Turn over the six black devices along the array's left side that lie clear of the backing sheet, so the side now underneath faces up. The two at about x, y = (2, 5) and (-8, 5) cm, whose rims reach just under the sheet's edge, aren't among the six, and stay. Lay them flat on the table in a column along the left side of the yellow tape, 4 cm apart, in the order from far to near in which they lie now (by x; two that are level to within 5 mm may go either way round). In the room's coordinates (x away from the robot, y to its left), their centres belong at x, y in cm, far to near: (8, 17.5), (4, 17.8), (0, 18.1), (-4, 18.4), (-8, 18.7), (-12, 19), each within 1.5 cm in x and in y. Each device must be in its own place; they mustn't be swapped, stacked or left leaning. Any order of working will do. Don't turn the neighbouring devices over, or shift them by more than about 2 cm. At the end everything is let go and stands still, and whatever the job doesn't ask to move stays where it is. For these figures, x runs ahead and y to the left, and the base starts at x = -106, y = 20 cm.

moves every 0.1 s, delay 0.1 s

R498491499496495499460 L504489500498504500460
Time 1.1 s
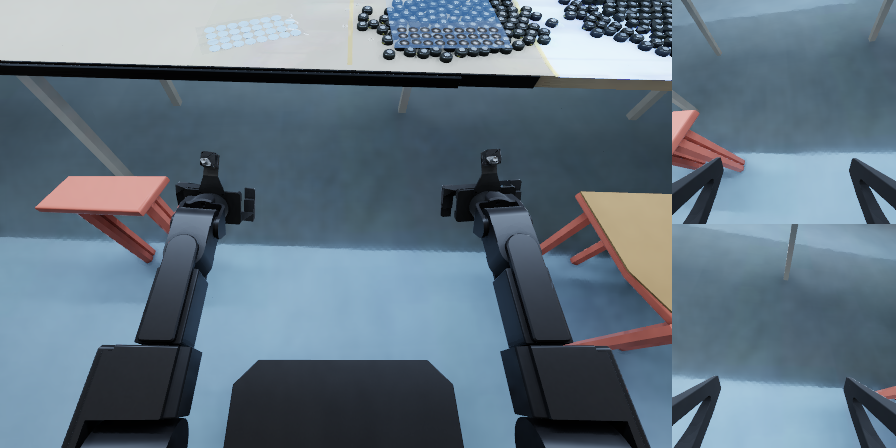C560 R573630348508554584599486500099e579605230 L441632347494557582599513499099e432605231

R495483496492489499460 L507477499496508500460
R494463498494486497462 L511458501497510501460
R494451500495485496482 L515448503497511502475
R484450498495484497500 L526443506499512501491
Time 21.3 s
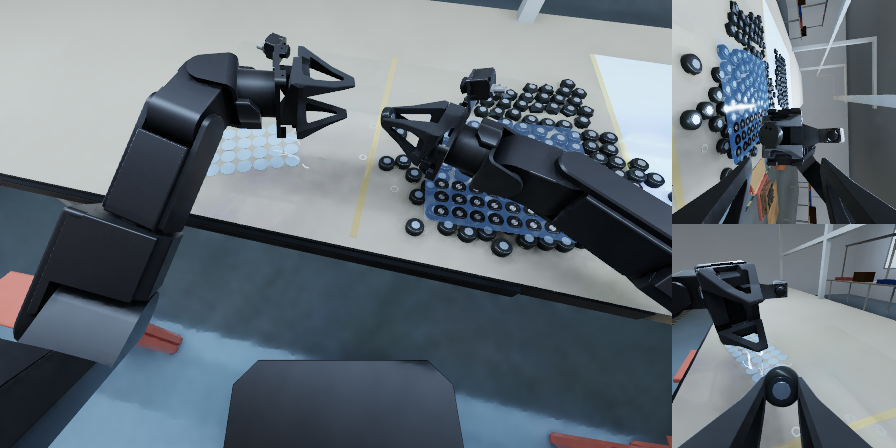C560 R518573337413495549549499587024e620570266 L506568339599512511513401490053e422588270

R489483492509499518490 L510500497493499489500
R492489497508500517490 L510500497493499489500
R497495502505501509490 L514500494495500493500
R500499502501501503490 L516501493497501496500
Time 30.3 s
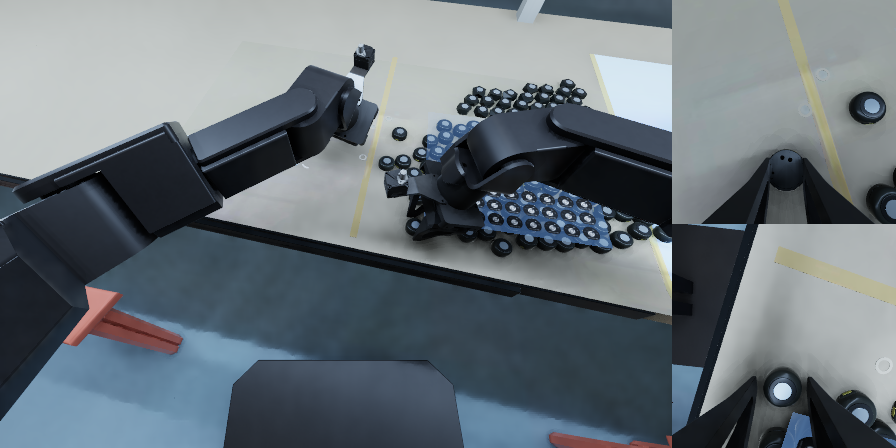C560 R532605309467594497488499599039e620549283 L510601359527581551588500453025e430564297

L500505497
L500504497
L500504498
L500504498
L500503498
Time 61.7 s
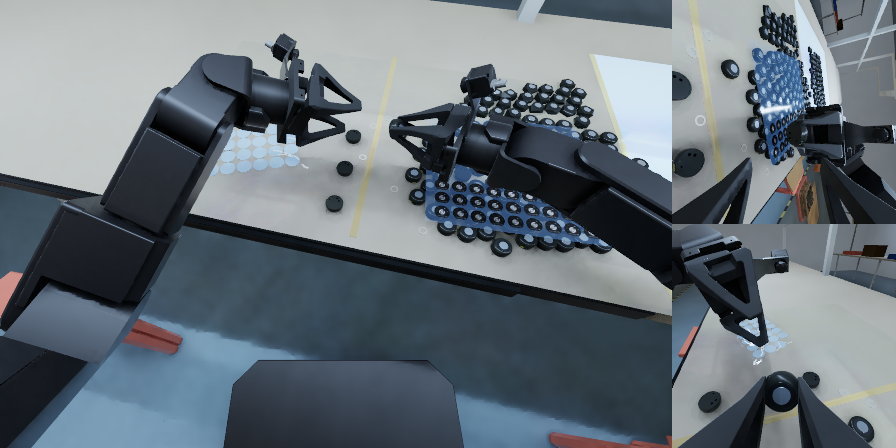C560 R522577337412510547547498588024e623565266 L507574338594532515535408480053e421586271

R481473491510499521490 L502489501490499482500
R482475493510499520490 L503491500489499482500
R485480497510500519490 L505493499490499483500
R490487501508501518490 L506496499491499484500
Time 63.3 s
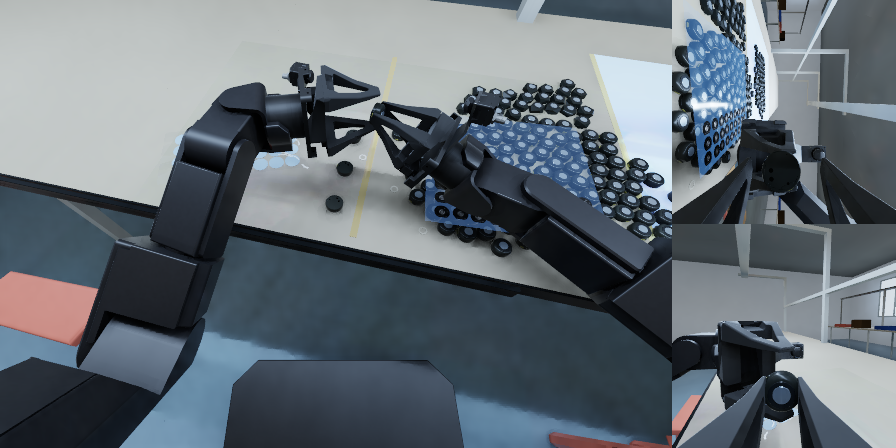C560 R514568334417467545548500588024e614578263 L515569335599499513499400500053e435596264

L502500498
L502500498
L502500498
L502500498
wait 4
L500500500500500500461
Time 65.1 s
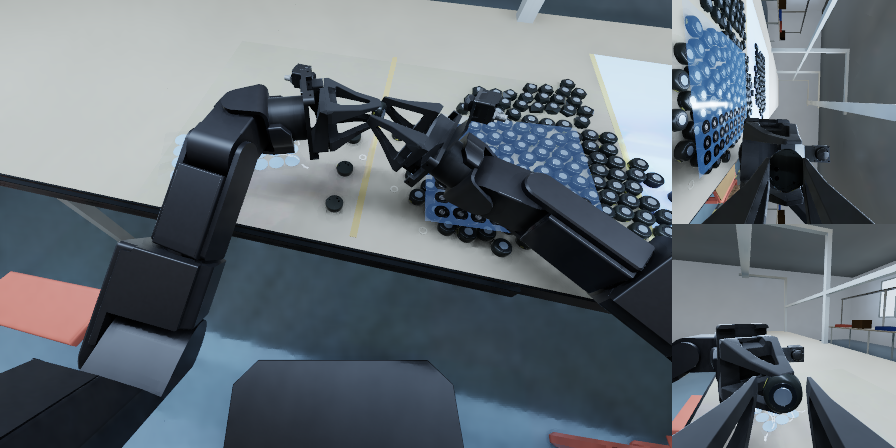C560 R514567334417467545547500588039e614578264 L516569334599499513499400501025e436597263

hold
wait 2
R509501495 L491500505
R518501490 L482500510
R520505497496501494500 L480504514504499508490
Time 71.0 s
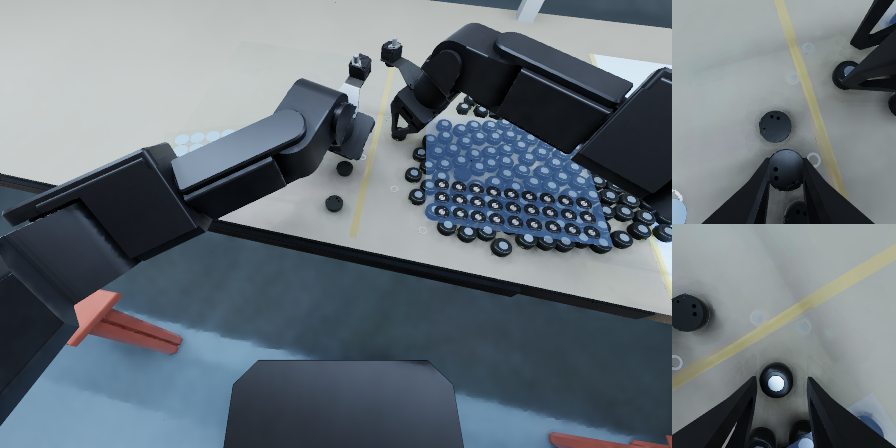C560 R532602362475594525569499573039e602549298 L508599350528581552588500453025e426568292

R500508497 L498513496
R500504499 L498511496
R500503499 L498509496
R501503499 L499509495
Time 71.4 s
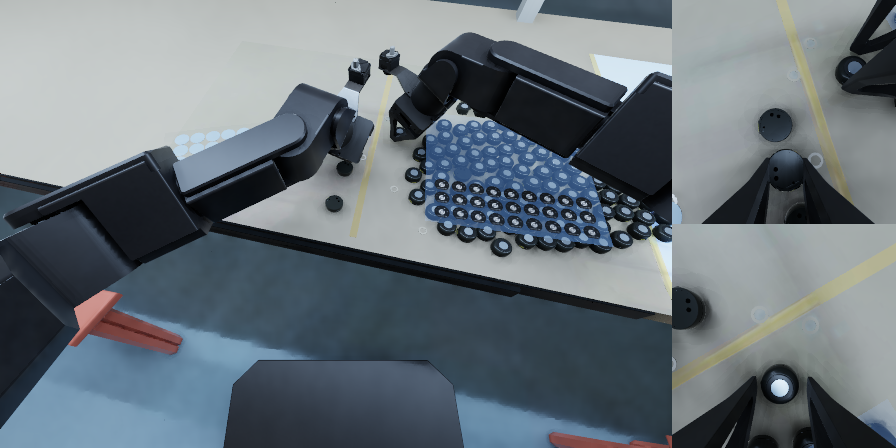C560 R532604362476594524568499573039e602549298 L507601350527581552588500453025e426569292

R501503499 L499509496
R500503499 L499507497
R500502499 L499503499
hold
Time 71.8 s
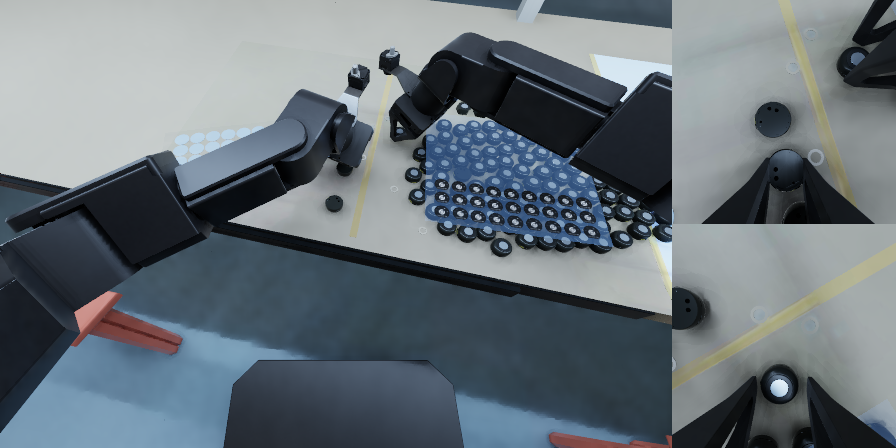C560 R532604362476594524568499573039e602549298 L507603349527582551588500453025e426570291

hold
R500501500500500500474 L499501499500500500517
R500501500500500500474 L499501500500500500517
R500501500499500500484 L499500500500500500513
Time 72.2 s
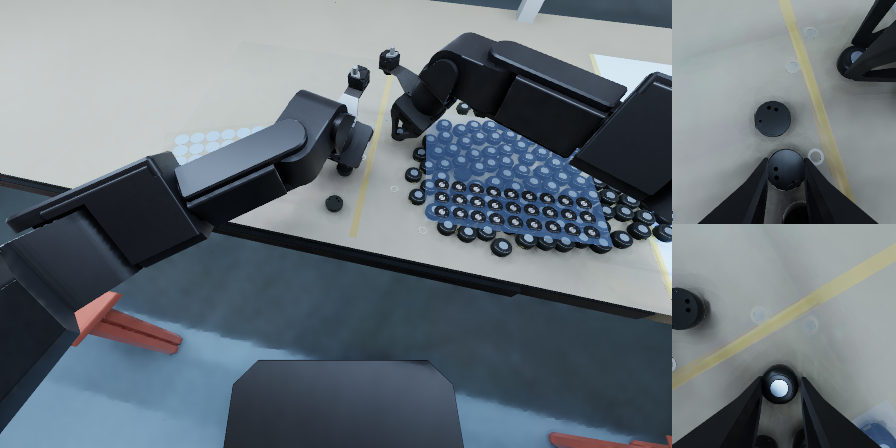C560 R532604362476594525568499573027e602549298 L507603349527582551588500453033e426570291

R500501500499500500491
R500500501500500500492
R500500501500500500492
hold
R498488501 L499487500
R496476502 L499475500
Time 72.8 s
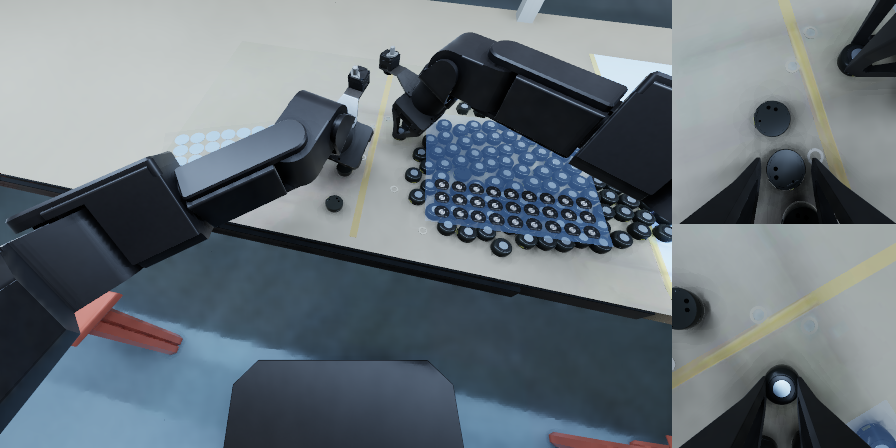C560 R532604362476594524569499573023e602549298 L507603348527582550588500453039e426570291

R492470499505499506490 L502471501498501493515
R489468496511497513490 L503470504496501486515
R488472486513495517490 L496476505494498483509
R498479482512496517490 L491480503492498483500
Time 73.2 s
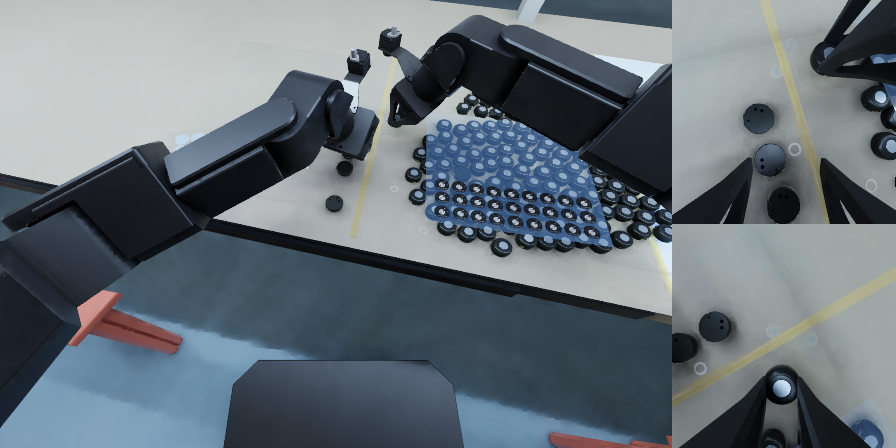C560 R528595362466589531568500574023e604548297 L510595347538582543587486452053e425569291

R497483478511496516490 L490485499491498483500
R492479479512496517490 L491485499492498482500
R490477479514495517490 L492484499491498482500
R492479478513495516490 L491485499491498483500
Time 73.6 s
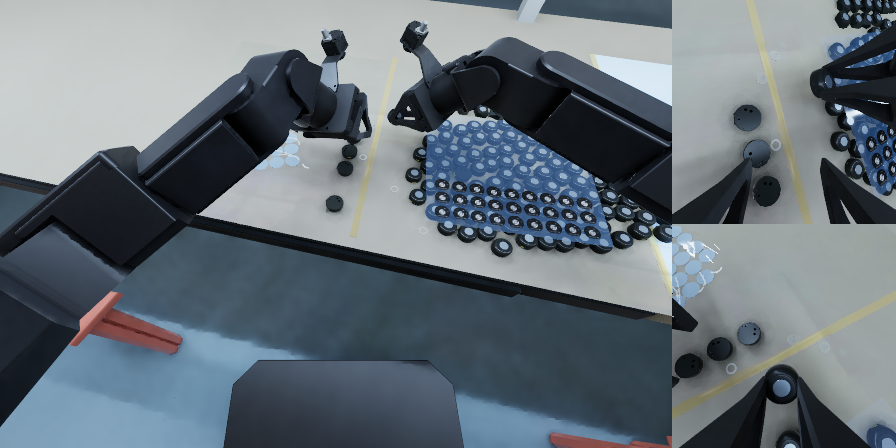C560 R526590357445572543565504576023e613553287 L509589346558575533579458456053e422573286

R495481478512496516490 L492485500491498483500
R495479480513496516490 L491487500491498483500
R494480479513496516490 L492487499491498483500
R494480479513497516490 L493487499490498482500
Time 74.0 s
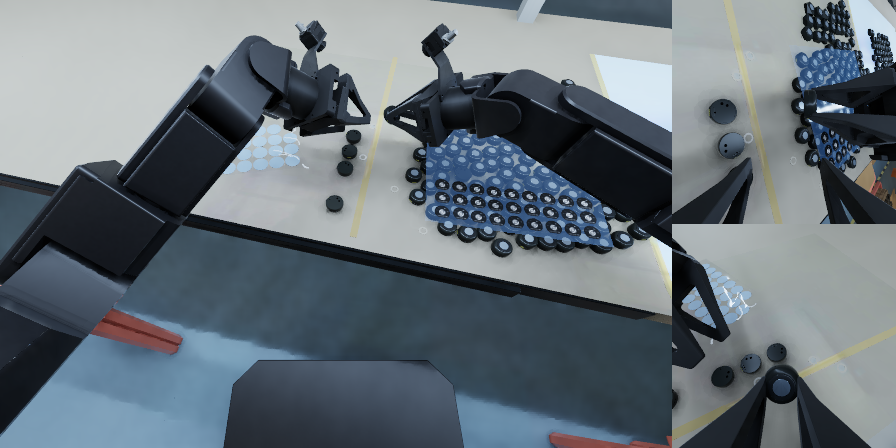C560 R523584351429549550560505580023e619558279 L509582344576561523565434463053e420578281

R493481478512496516490 L495487499490498482500
R493481478512496516490 L496488499490498482500
R494480480513497516490e503517479 L501486497490499482500
R494481479513497516490e501518480 L502486496490499482500
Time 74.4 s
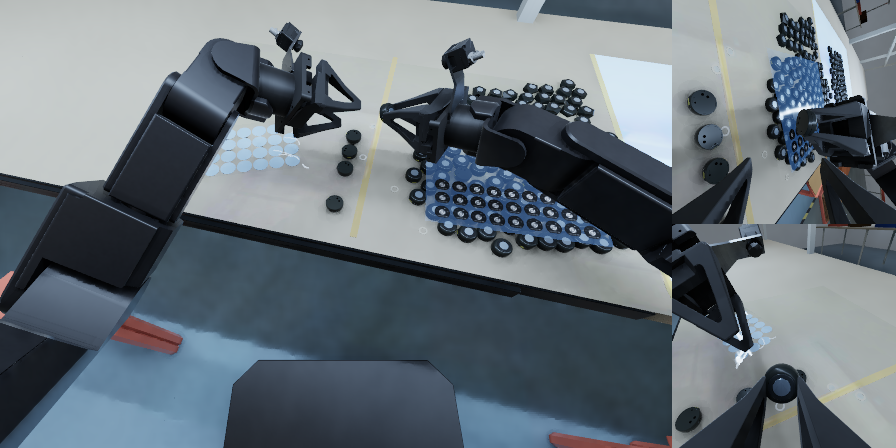C560 R520578344418522553556505583023e621563272 L506577342588543518547415474053e421583275

R492481480512497517490 L502485496490500481500e518519486
R489480480512496517490 L502487496489499481500e519519486
R487478481513496517490 L504487495489499480500
R483480481512496517490 L504488494490499482500
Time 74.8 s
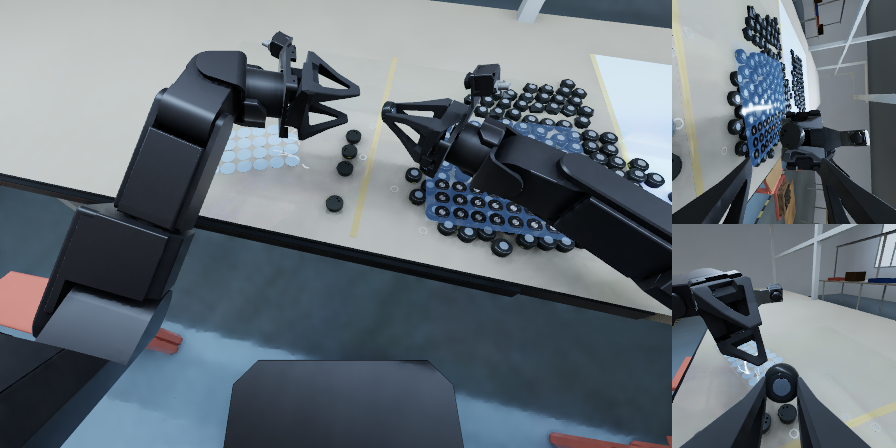C560 R519572338415494552552502585023e621569266 L507571340597521512523404487053e426589270

R486486487511496516490 L506490496490499482500
R489489493511496515490 L509492495491500483500
R496497502505499508490 L511497495495500490500
R499500503 L511500496498499496500
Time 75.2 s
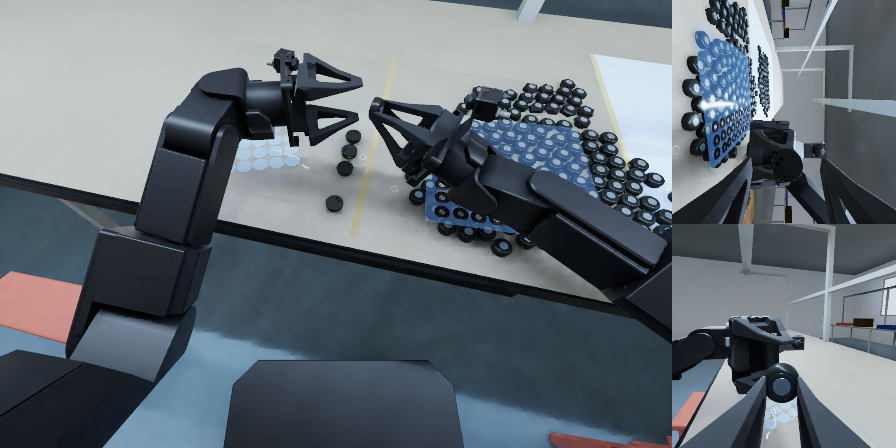C560 R514567333416468544547499588023e616574265 L510567337599501511501400498053e433595265

R501497500 L510499496
R501496499 L511499495
R501496499 L509498495
R500496499 L509497494
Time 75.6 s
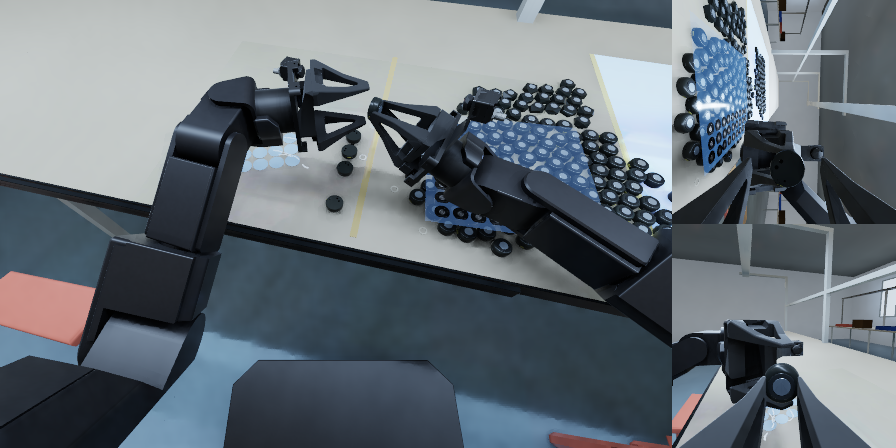C560 R514567334416468544547499588023e615575266 L512568337599499513499400500053e435596264

R500497499e498504497 L510498494
R499497498 L511498493
R498497498 L510498494
R498498498 L507497496
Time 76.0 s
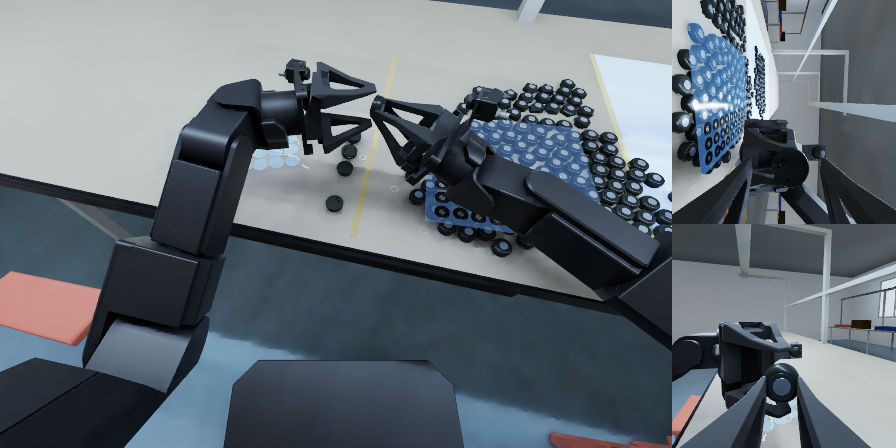C560 R515567334417467545547500588023e615576265 L514568335599499513499400500053e437597264

R498499499 L504497498
L504497498
L504497498
L504497498
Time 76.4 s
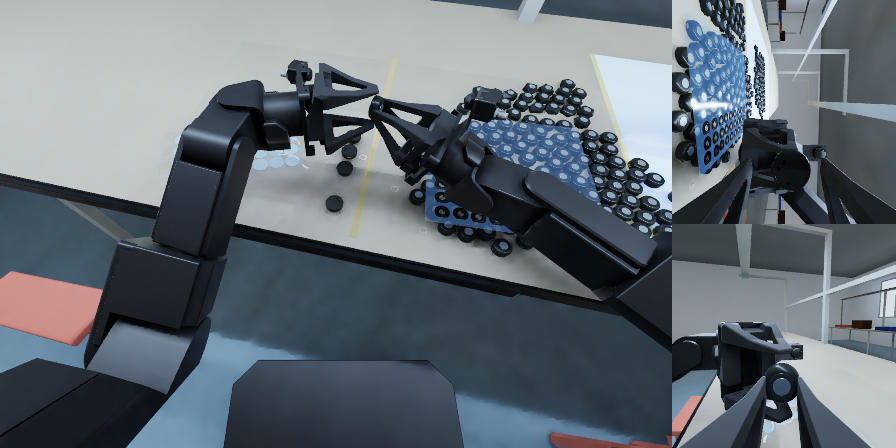C560 R514567334417467545547500588023e615576265 L514568335599499513499400500053e437597263

L503498498
hold
hold
hold
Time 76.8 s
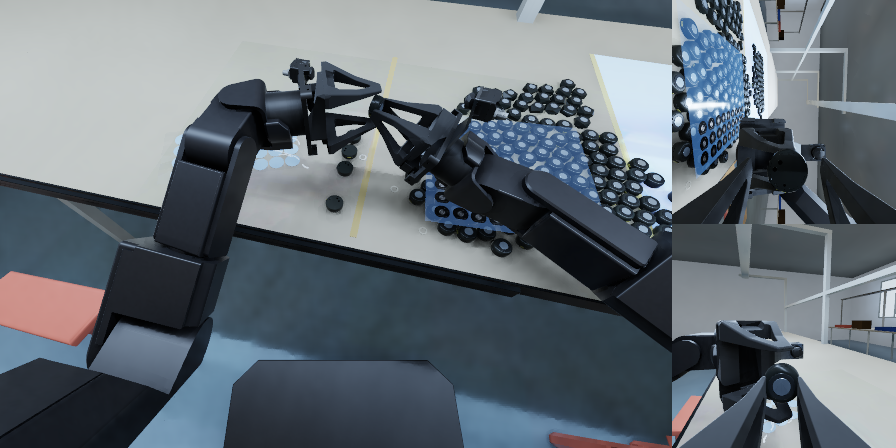C560 R514567334417467545547500588023e615576265 L515567335599498512498400500053e438597263

hold
L500501500500500500461
L500501500500500500461
L500501500500500500474
L500501500500500500490
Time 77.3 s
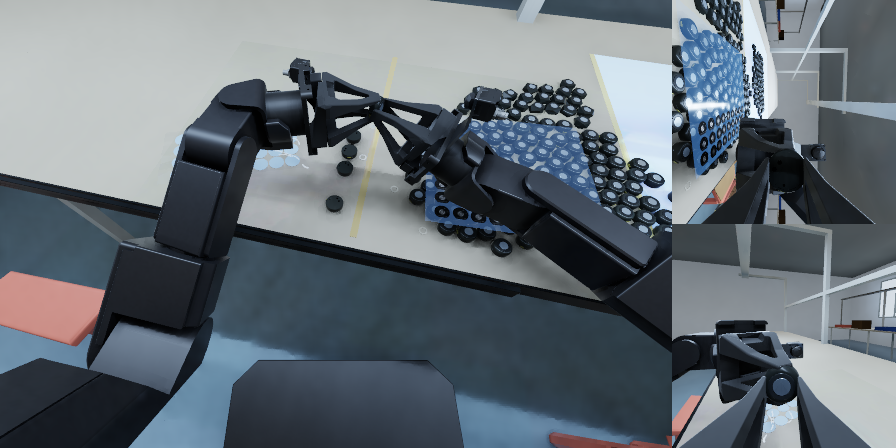C560 R514567334417467545547500588023e615576265 L515567335599498512498400500025e438597263

L500501500500500500490
L500501500499500500490
R500500499500500500517
R500500499500500500517
R500499499500500501513
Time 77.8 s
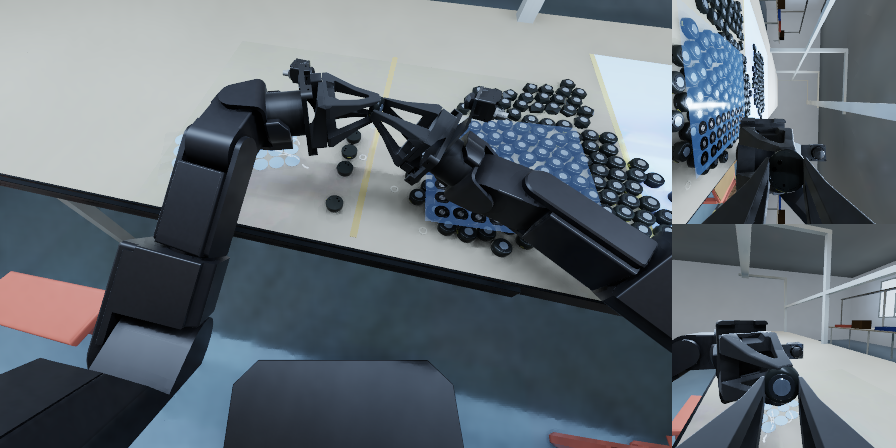C560 R514567334417467545547500588031e615576265 L515567335599499512499400500025e438597263

hold
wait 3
R509500495 L491499505
R518500491 L482499510
R520505492498499492500 L481503516504500507490
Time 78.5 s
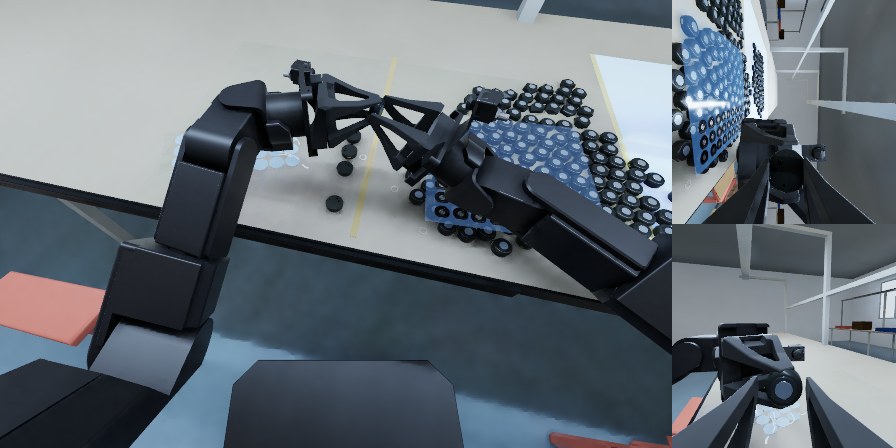C560 R515566333417466544547501588037e616576264 L515567334599498511498400501025e437597264

R521511498496499484500 L481509523508498514490
R518510502495498481500 L485510525510498519490
R514508503495497481500 L491512521510499520490
R512508503496496480500 L494513519510500520490
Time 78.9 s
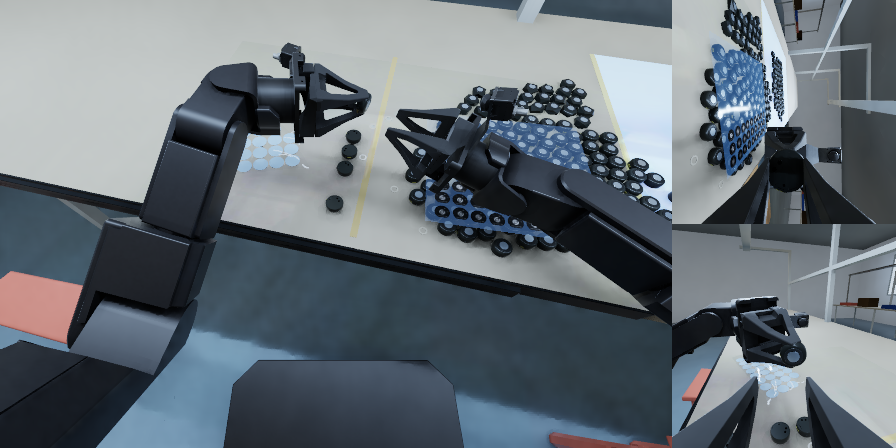C560 R521571332411486544545498590037e622570262 L512570341598514513515402491025e432592269

R512513502495496479500 L493512520510500520490
R512512503494496480500 L493512521510500520490
R513512504494497480500 L493512521510499520490
R513513505495497480500 L492513520510499519490
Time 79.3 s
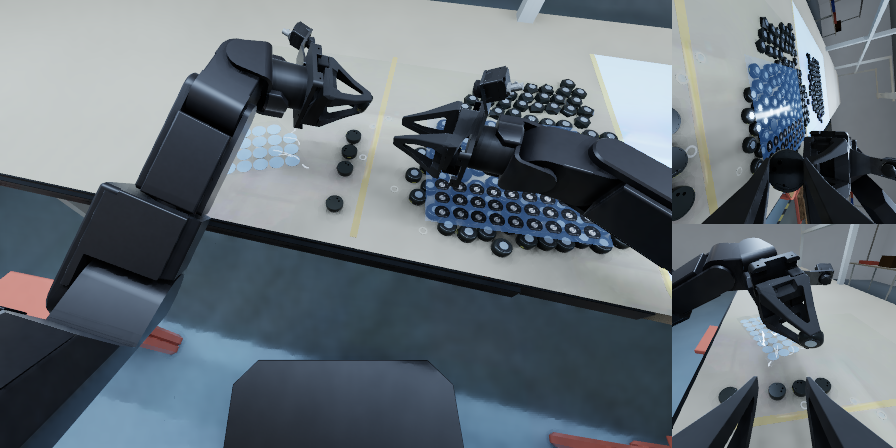C560 R523576332409515538538495592037e626561266 L512575347592537516540411477025e429585278

R513514505495497480500 L492513520510499519490
R514515507494498480500 L492514521510499520490
R515515508494498480500 L492512521510499520490
R517517510494498479500 L492512521510499520490
